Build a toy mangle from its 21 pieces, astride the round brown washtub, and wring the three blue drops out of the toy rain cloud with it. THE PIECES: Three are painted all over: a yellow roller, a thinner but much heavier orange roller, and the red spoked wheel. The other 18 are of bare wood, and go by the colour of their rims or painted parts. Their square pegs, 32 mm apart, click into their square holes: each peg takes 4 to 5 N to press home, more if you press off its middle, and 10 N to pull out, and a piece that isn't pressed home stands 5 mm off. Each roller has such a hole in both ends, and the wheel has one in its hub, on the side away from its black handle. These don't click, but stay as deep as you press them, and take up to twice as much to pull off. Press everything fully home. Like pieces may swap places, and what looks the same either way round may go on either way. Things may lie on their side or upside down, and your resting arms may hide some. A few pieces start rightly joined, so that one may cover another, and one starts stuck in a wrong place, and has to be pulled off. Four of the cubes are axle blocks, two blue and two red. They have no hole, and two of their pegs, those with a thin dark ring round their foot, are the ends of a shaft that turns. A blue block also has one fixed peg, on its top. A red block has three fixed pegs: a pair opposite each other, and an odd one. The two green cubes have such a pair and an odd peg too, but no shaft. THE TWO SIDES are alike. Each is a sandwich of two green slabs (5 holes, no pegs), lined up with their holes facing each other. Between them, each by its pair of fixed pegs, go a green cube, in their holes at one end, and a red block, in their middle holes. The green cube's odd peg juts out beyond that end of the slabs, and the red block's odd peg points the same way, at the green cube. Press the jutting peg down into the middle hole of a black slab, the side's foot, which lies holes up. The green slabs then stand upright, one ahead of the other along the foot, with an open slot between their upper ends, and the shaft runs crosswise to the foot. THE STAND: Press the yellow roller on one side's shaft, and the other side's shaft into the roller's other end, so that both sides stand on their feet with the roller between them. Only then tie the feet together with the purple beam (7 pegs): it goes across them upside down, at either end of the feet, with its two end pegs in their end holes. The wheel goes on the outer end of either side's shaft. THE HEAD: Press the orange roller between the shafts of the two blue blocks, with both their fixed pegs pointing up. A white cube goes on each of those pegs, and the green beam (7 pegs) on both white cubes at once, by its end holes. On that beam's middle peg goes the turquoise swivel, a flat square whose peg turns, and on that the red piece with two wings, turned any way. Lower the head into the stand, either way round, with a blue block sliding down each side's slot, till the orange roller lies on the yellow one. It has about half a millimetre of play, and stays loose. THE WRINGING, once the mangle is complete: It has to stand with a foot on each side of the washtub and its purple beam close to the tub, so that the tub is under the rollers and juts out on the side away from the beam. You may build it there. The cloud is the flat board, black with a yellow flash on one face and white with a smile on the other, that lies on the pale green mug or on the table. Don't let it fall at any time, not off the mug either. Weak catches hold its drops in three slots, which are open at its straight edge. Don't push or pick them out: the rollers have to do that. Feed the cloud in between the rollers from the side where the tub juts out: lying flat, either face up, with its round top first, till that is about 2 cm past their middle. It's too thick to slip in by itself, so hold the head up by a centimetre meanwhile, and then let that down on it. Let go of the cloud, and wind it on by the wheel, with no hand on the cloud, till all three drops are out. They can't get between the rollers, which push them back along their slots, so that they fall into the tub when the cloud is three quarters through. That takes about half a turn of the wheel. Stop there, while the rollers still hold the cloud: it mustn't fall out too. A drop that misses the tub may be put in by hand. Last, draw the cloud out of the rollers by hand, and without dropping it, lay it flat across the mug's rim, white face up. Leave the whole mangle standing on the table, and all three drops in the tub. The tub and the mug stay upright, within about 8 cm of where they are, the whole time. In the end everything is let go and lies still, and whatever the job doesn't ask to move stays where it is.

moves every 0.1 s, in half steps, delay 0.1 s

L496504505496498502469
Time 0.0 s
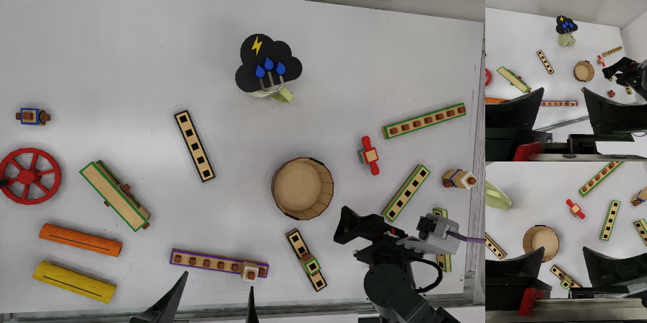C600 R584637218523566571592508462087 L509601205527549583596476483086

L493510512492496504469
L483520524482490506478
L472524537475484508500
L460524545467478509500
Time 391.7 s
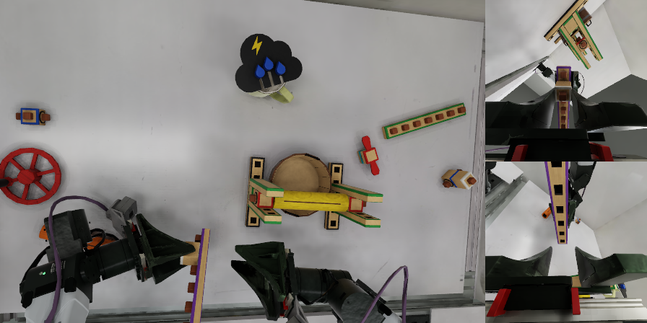C600 R520639196401509510502436577051 L500645201592532522504436576031

R481508495
R478502498
R474502500
R476504498
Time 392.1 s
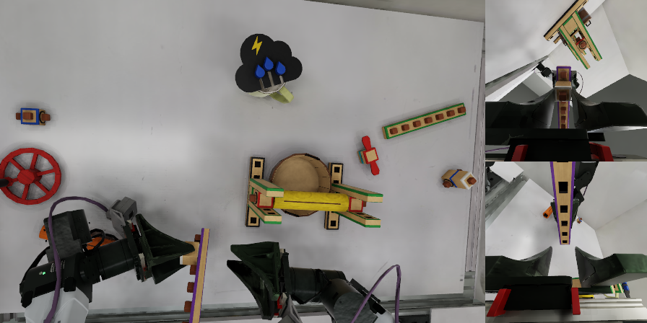C600 R518641196401509510502436577051 L499645201592531522503436577031

R478504495
R484504495
R487504494
R491506495
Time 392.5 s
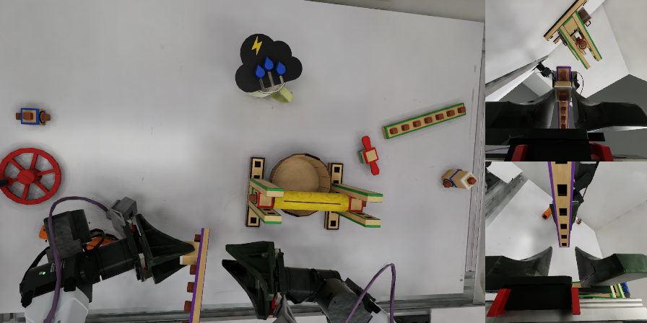C600 R516640196401509510502436577051 L499645201592531522503436577031

R491506495
R492506494
R492506494
R492506494
R492506494
R492506494
R492506494
R494506495
R494502498
hold
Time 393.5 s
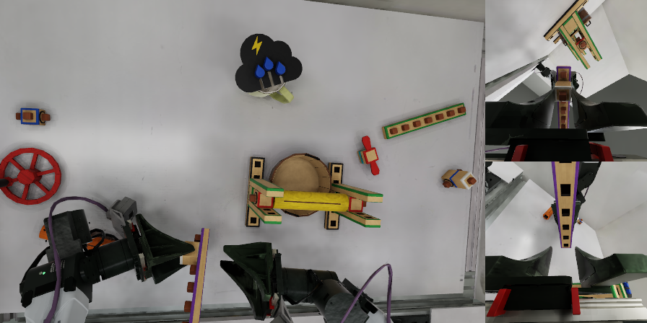C600 R515642196401509510502436577051 L499645201592531522503436577031

R499496502
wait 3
R494498501
R487498503
R475500505
R468502507
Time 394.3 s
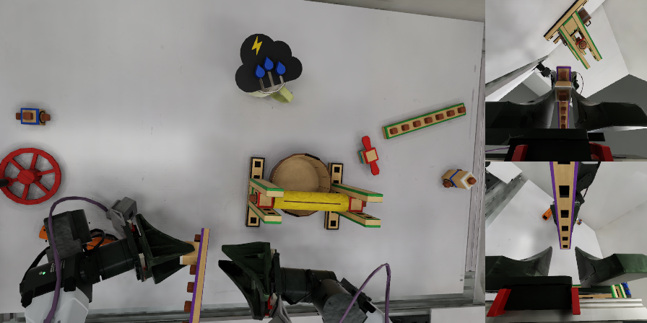C600 R513641196401508510503436576051 L499645201592531522503436577031

R471504507
R476506507
R481510505
R482512503497502495500
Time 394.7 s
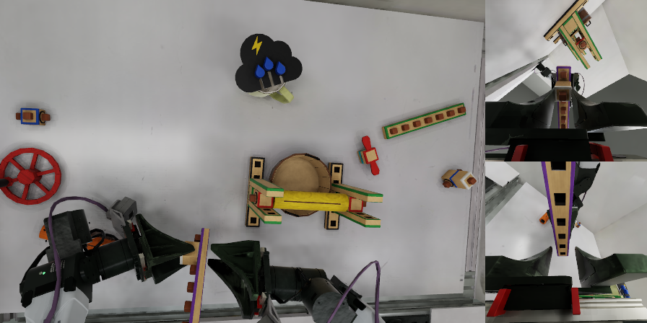C600 R508640197401506510504435576051 L499645201592531522503436577031

R483516502497502495500
R490516500495500493500
R489518501495500493500
R489518501495500493500
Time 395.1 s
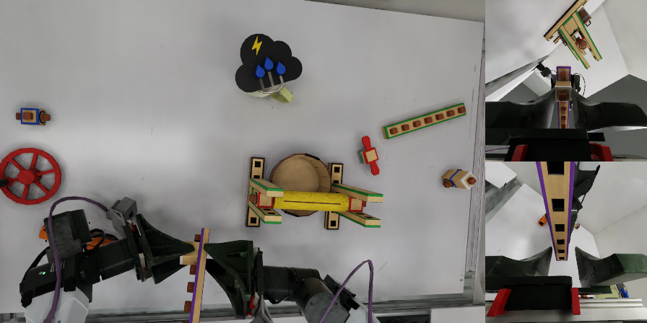C600 R506639198401506510504434575051 L499645201592531522503436577031

R489518501495500493500
R493520499495500493500
R498518499495500493500
R501516498495500493500
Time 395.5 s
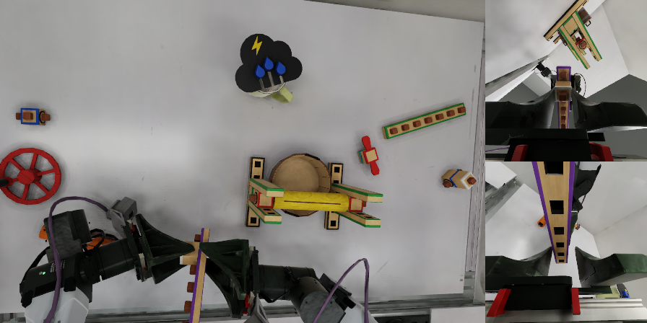C600 R504640198401506510504434575051 L499645201592531522503436577031

R501516498495500493500
R501514498495500493500
R501514498497500495500
R501514498497500495500
R501514498497500495500
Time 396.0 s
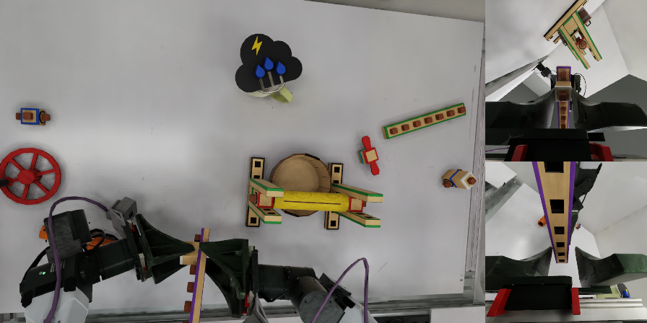C600 R504640198401506510504435576051 L499645201592531522503436577031

R501514498497500495500
R501514498497500495500
R501514498497500495500
R501512498497500495500
R501510498
R501506498
hold
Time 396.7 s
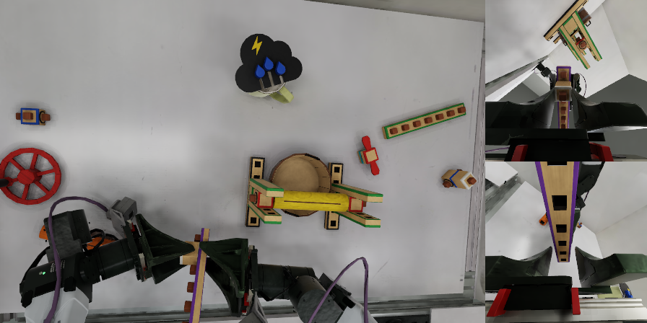C600 R504641198401508510503436577051 L499645201592531522503436577031

hold
hold
hold
R500500500500500500468
R500500500500500500468
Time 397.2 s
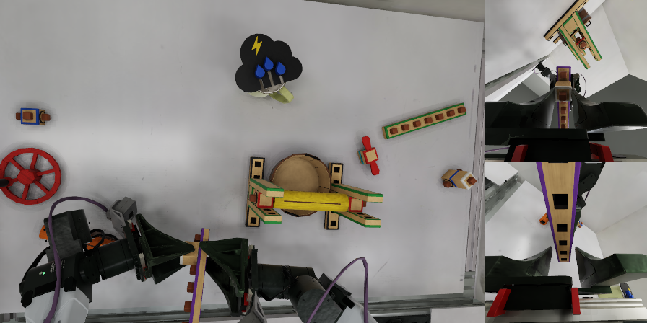C600 R504642198401509510502436577047 L499645201592531522503436577031

R500500500500500500478
R501500498500500500489
R500500497500500500489
R500500497500500500489
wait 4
R509508508500504497490 L493502505503498503490
R519514518498508496490 L488506511506498505490
R525522523496510492490 L483508514509496508490
R531528528495514491490 L476510519510494510490
R536534529493514489490 L471512523513494513490
R543540535493518486490 L466516529516492515490
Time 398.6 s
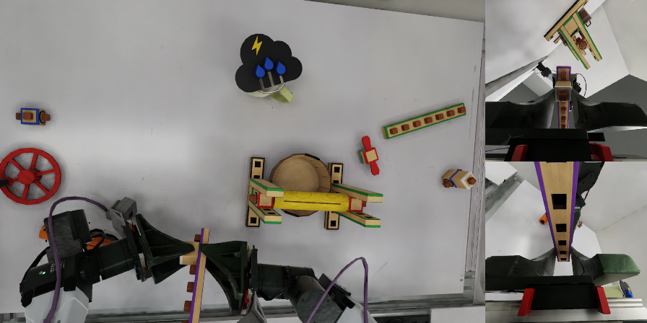C600 R504642198401509511503436577031 L499645201592531522503436577031

R550548541491520485490 L461518532517490517490
R556554546490522481490 L455520536519490521490
R554552544488522483490 L459518534518490520490
R540534527492514488490 L481514520511500515490
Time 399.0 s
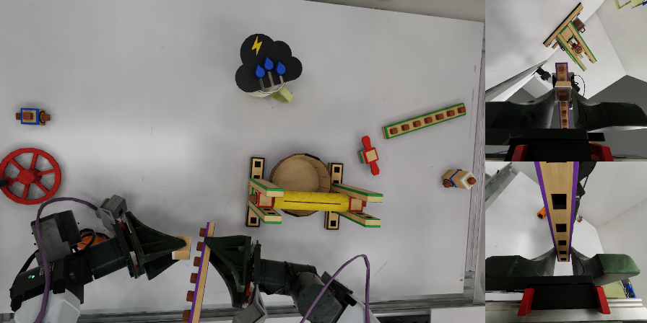C600 R507646202402514516504438578031 L495647204590533529500433574031

R517502501500502500490 L498508506505506509490
R507486485503494505490 L501504498501508506490
R502476476506490508490 L506500492497510503490
R501468477507490511490 L509498489499510502490
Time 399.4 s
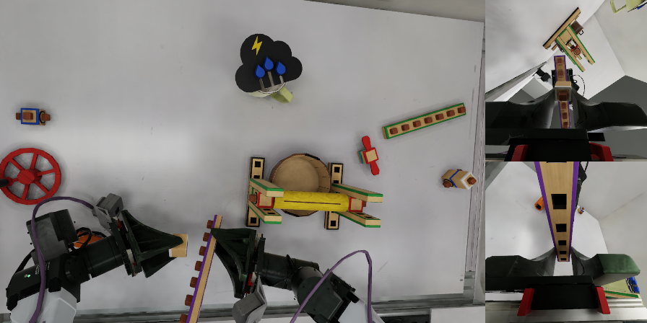C600 R509649204404518520505439579031 L494647204590533529500433575031

R496462473508488512490 L509496489499510502490
R496456473509486515490 L510496490502510501490
R496454473509486515490 L509494492502510501490
R497452475509486515490 L508494494504510501490
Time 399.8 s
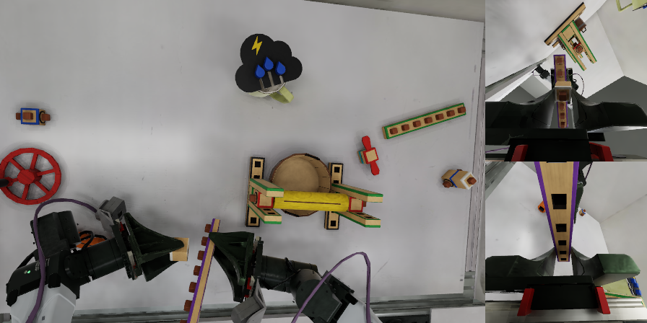C600 R508648201403517517503439579031 L495647203591532526500437577031

R499452476509488515490 L507492495504510501490
R499450476509488515490 L508492496504510501490
R501452480510490513490 L507494498504508501490
R503456484510492513490 L506496499506508502490
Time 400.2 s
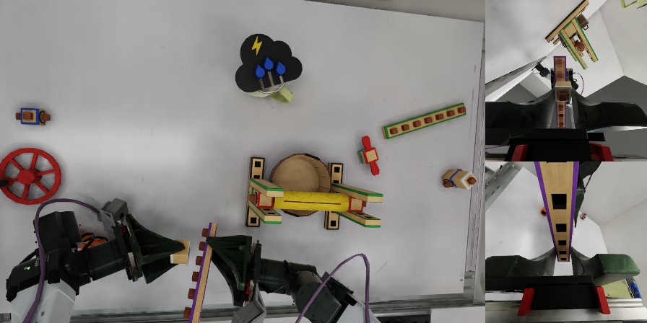C600 R507647200402515514502439579031 L495646202592531524500438578031

R505456488508492512490 L504496501506506502490
R506456489508494512490 L504496501507506504490
R506458489508494512490 L505496504507506504490
R506458489508494512490 L503496503507506504490
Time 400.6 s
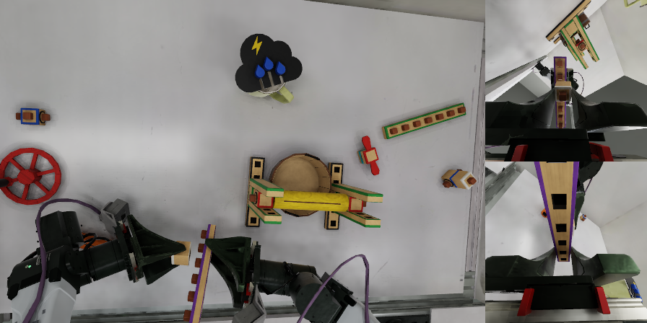C600 R507647199402515513502438579031 L496646201592531523501439579031

R508458491508494512490 L503496503507506504490
R508460491508494512490 L503496503507506504490
R508460491508494512490 L505496504507506504490
R508460491507494511490 L505496504507506504490
R508462491507494511490 L503496505507506504490
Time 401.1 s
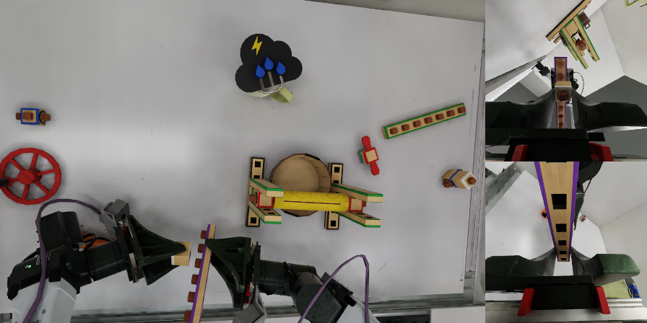C600 R507646199402514513502438579031 L496646201592531523501439579031

R508462491507494511490 L503496505507506504490
R508462491507494511490 L503496505507506504490
R508462491507494511490 L503498503507506504490
R508462491507496511490 L503498503507504504490
R508464494508496509490 L503498503507504504490
